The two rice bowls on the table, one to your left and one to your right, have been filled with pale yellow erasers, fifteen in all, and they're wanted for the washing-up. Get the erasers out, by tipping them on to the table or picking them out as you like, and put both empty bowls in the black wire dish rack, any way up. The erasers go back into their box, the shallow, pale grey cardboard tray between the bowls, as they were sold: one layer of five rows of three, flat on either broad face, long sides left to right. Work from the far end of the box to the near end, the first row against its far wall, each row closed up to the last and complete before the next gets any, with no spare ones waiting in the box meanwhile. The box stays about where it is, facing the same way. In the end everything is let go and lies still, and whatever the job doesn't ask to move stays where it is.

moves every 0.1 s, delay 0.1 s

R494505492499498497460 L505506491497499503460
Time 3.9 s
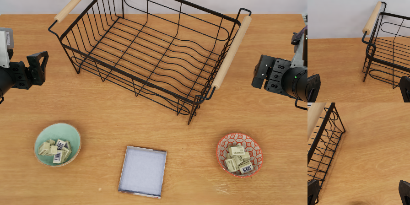C561 R575631343502573568597514482092 L431629355520533592598490482092

R488510484499496495460 L511511482494498505460
R475522466498490488460 L523524462487495511460
R465525452499486483471 L531531446483493517471
R461527444500484479477 L533538435479490522477
R462527443501484477491 L527545431476486525491
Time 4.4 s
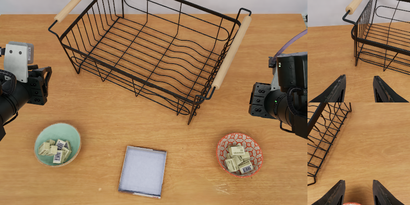C561 R565641332500577564600505495029 L442635344518544588598497482029

R467531443500486476500 L519552430473482526500
R470535442499489475500 L513556429472479527500
R477535448499492477500 L506552434475478527500
R482535454500495478500 L502542443480478525500
R497531472502501484500 L494527464490480518500
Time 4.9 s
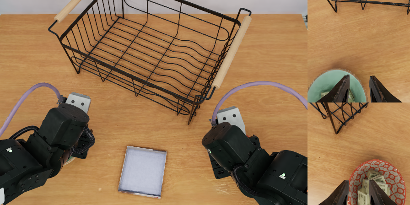C561 R545654308500578562594479526025 L461654317497573568596521482025

R505525486503504489500 L487520479496483512500
R512512498505507494500 L483504494503487506500
R509501504506506498500 L487497501504491503500
R505496505506504499500 L490495502504494503500
R504496505505503499500 L491496501503496504500
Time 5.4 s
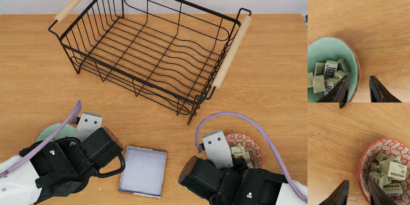C561 R545663301509578561591469527025 L461662310481578560595530492025

R504496504504502499500 L492496501502497504500
R504496504504502498500 L492497501502497504500
R503497503503502498500 L493497501502498503500
R503498502 L496497501501498502500
L498498501
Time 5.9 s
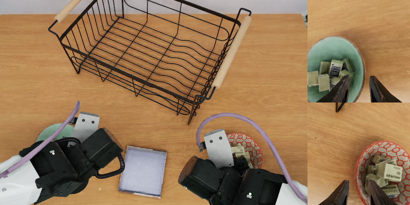C561 R545662302510577564591468524025 L459661310477576561595532495025

hold
L501499501
L502498502
L503498502
L503498501
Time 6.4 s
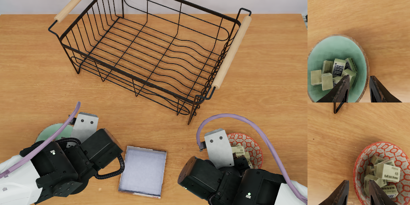C561 R546662302511576565591467523025 L458661309475576560594534496025

L503498501
L502499501
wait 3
R499506504 L501507504
R498512509 L500513508
R499521514 L500522512
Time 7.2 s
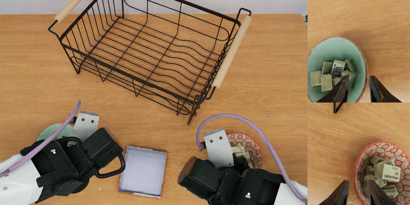C561 R545662302511576564591466523025 L459661310476576561594533496025

R499528518 L498529514
R498526516 L497530510
R494521513501498504500 L498528507
R491511509501497506500 L500517504500503499500
R492505507501498506500 L501511501500503499500
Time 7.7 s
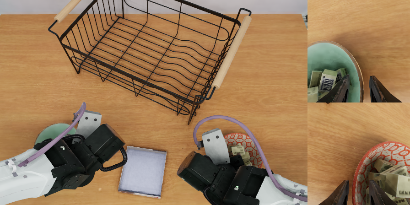C561 R547671306515576564590463523025 L458668314474575561594534498025

R494502505500498505500 L500508498
R495502503500499504500 L498508497
R497503502499499503500 L497508496
R497503501499499503500 L496509495497502500500
R498503501499499502476 L497507496497501500475
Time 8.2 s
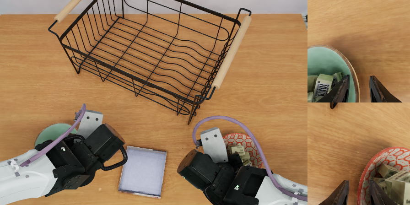C561 R546672308512575565591465523025 L458670315476574562594533497025

R499502500499499502476 L498504497498501499475
R499500500500500501488 L501501500499500499488
hold
hold
hold
